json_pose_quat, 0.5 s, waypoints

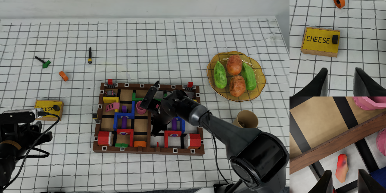R 261 -75 70, 8 15 -99, 86 -51 -1, 24. L 206 300 234, 68 2 -74, 4 -100 0, 24. Camera 0 -2 866, 42 -3 -91, -4 -100 2
{"right": {"position": [0.261, -0.075, 0.070], "rotation": [0.044, -0.865, -0.495, -0.070], "gripper": 0.024}, "left": {"position": [0.206, 0.300, 0.234], "rotation": [0.005, -0.932, -0.018, -0.363], "gripper": 0.024}}

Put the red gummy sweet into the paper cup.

{"right": {"position": [0.262, -0.070, 0.035], "rotation": [0.045, -0.849, -0.522, -0.067], "gripper": 0.023}, "left": {"rotation": [0.004, -0.932, -0.019, -0.363]}}
